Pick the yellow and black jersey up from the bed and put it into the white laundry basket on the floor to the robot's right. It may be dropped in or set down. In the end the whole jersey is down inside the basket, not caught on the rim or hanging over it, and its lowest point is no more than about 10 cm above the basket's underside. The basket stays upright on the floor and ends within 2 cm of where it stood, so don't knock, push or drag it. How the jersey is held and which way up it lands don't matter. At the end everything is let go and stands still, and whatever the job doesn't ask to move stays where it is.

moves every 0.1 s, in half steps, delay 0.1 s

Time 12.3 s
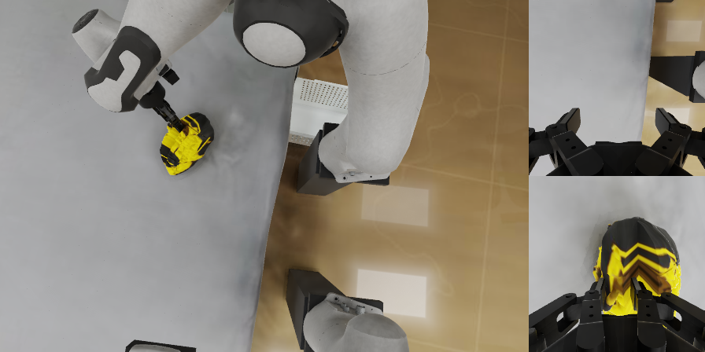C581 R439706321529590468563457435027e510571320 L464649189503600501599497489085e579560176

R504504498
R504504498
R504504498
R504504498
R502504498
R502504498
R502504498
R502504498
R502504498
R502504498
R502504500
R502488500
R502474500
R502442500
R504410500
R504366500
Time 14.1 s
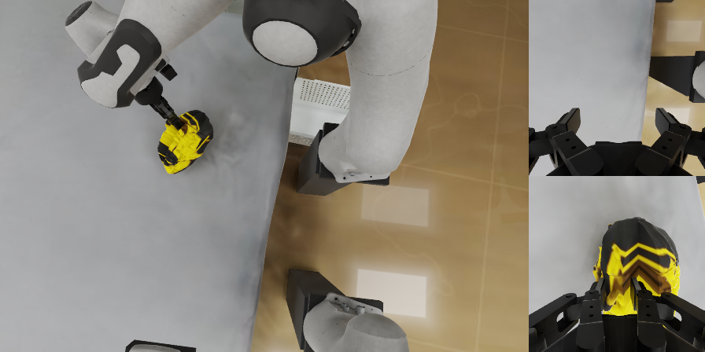C581 R439695321529590467563456435027e515567318 L464649189503600501599497489085e579560176

R551342561516516509490
R583380595523524511490
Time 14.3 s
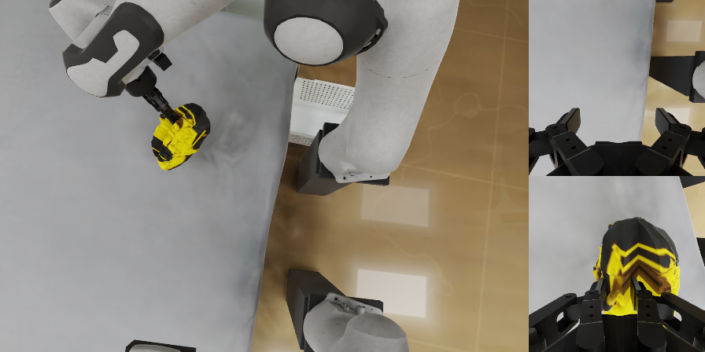C581 R439687323527591468562458434027e519564317 L464649189503600501599497489085e579560176

R612414615527528512490
R627448627531530514490
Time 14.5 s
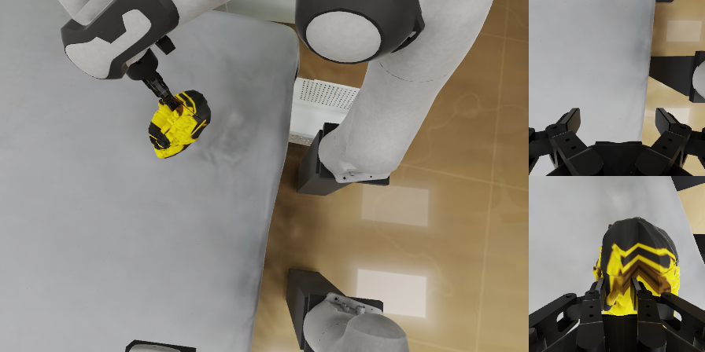C581 R443679329522593471559463428027e528560315 L464649189503600501599497489085e579560176

R629468632533532516490
R629480628533534516490
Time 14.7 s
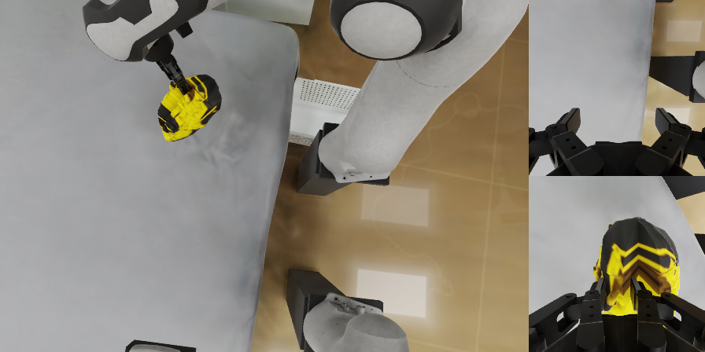C581 R451676339517595475554470421027e536556314 L464649189503600501599497489085e579560176

R627482623533534516490
R630484616529534514490
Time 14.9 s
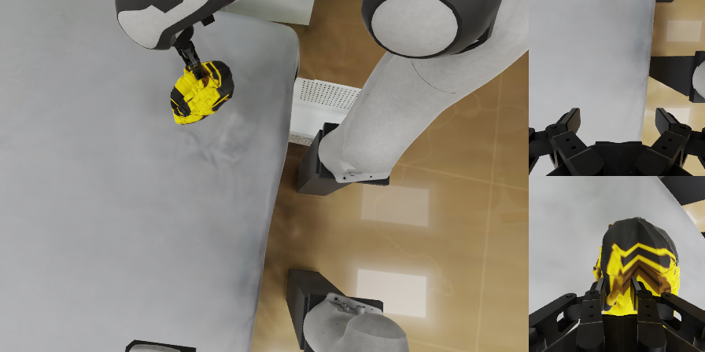C581 R462676352510598482546480414027e545554312 L464649189503600501599497489085e579560176

R632482612527534514490
R636484604523534511490
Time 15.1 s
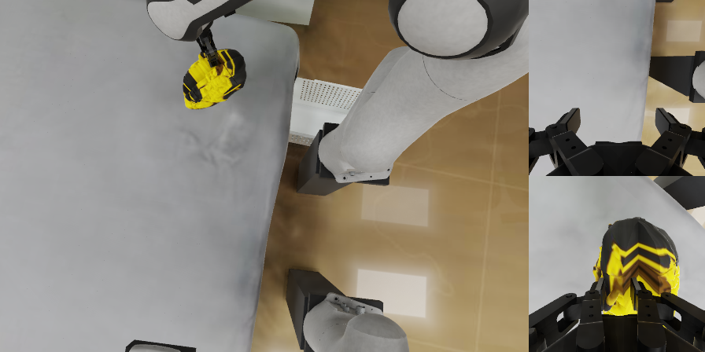C581 R469676358507599486540484410027e550553311 L464649189503600501599497489085e579560176

R639484600520534509490
R643488592516536507490
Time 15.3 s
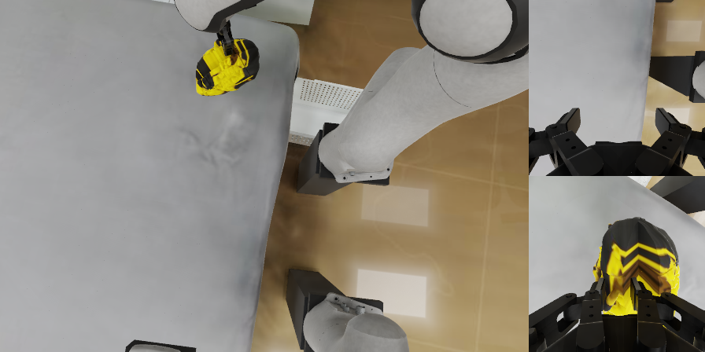C581 R482677368502600490530490405027e557552309 L464649189503600501599497489085e579560176

R645490586512536505490
R650492579508536502490
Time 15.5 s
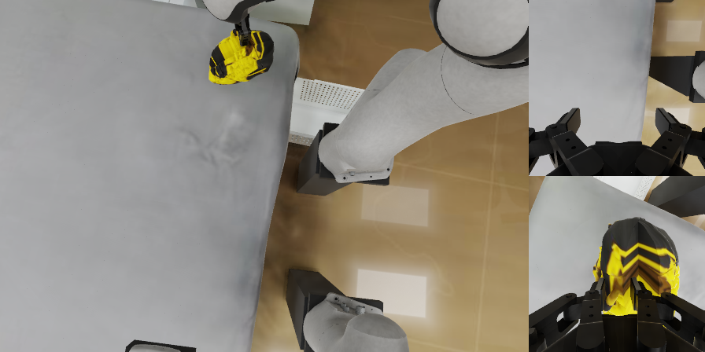C581 R490677373501600491523492403027e561552307 L464649189503600501599497489085e579560176

R652494573504536500490
R655500565500534500490
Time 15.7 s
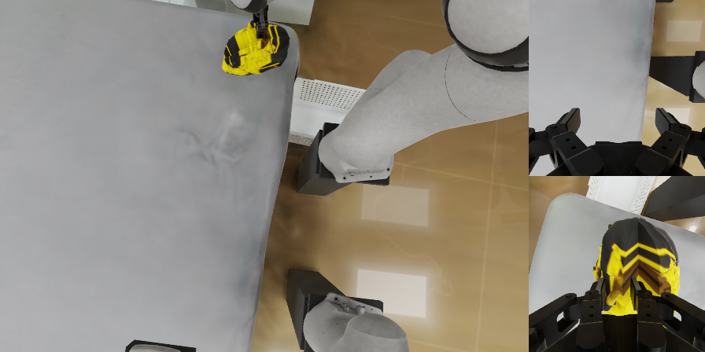C581 R501678379499600492513492401027e565552306 L464649189503600501599497489085e579560176

R657504559498534498490
R659512549494532498490
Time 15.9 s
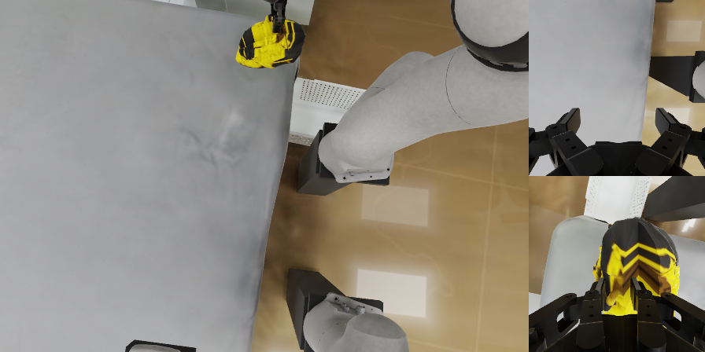C581 R515680384498599490501490400027e567553305 L464649189503600501599497489085e579560176

R662518541492532496490
R663530529488532495490
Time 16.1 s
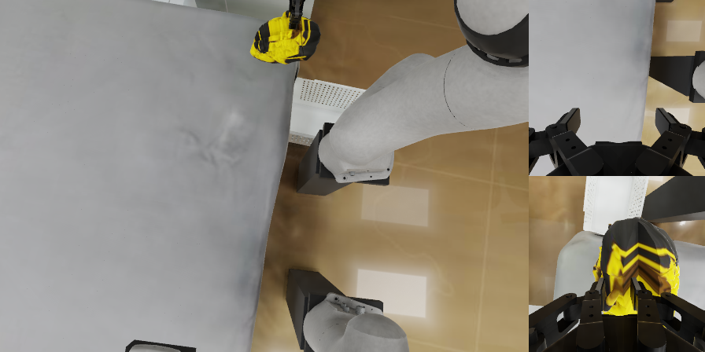C581 R526682387496599488491488401027e569553305 L464649189503600501599497489085e579560176

R663540521486532493490
R656558507484530491490
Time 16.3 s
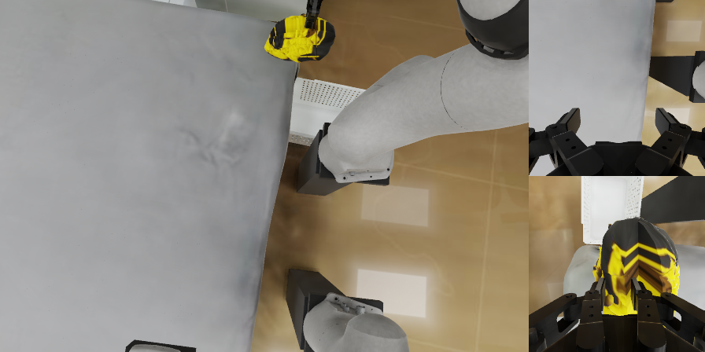C581 R535684388495599486483485402027e570553306 L464649189503600501599497489085e579560176

R650572497483528489490
R631598489483522489490
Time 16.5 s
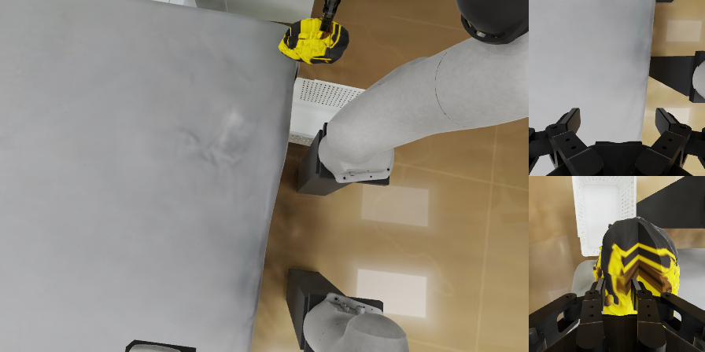C581 R546688388494598482474481405027e569553308 L464649189503600501599497489085e579560176

R613620486484518491490
R589640483486514493490
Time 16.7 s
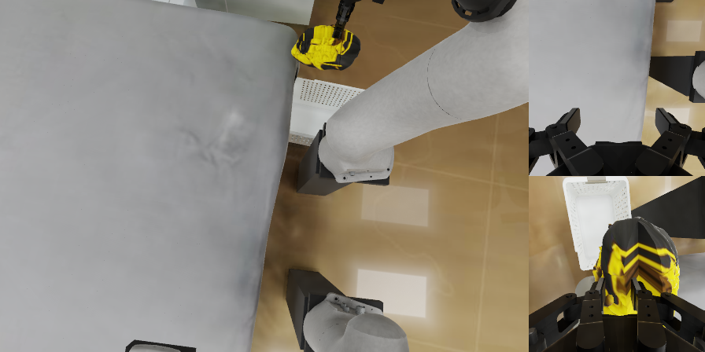C581 R557697386494597478466477409027e566553316 L464649189503600501599497489085e579560176

R577654482486512491490
R567662484486508491490
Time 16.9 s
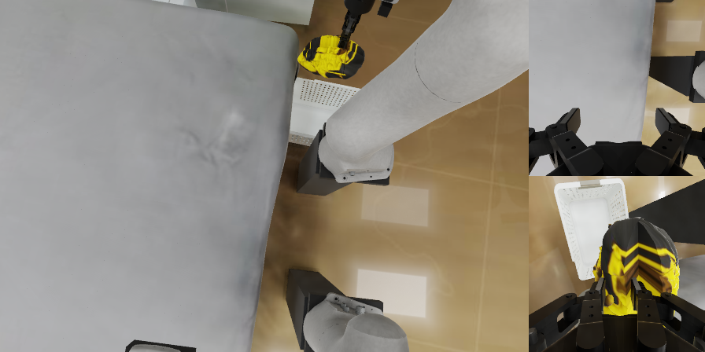C581 R561704384492597476463475411027e562554322 L464649189503600501599497489085e579560176

R561668483487506489490
R553674487486502491490
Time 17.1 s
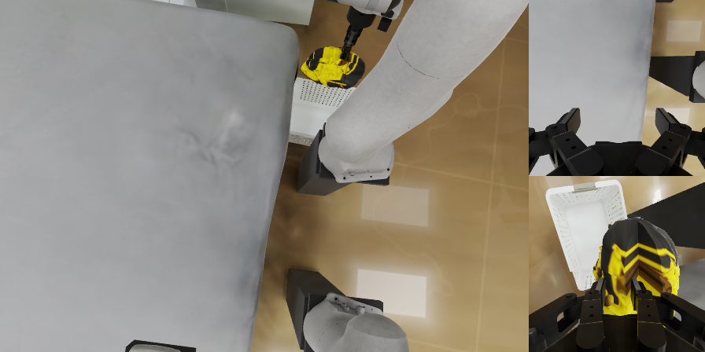C581 R566718380492596473458473414027e553560337 L464649189503600501599497489085e579560176

R545678491488500493490
R535680492488500497490
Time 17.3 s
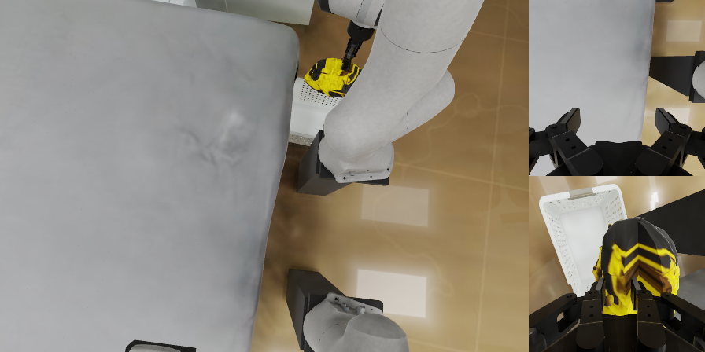C581 R570729378494596471455472415027e548567350 L464649189503600501599497489085e579560176

R527682491488500499490
R518672495490502501490
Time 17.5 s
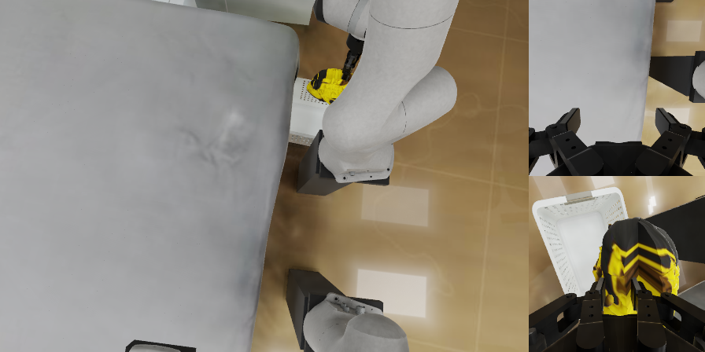C581 R572738376495595469454470416027e547574358 L464649189503600501599497489085e579560176

R512662501492502504490
R504636506496500504490
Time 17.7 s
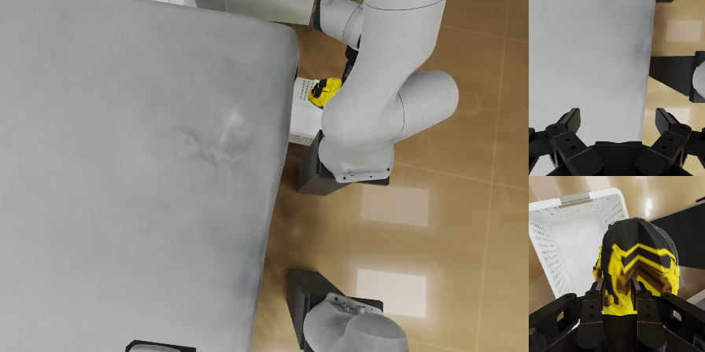C581 R575752372496594465453468418027e548587370 L464649189503600501599497489085e579560176

R499614512
R493576518
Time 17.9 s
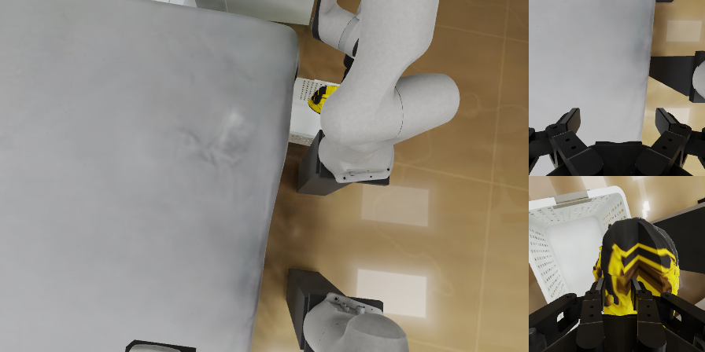C581 R576759371496593464453467418027e549593374 L464649189503600501599497489085e579560176

R489546521502500506490
R487522525502500506490
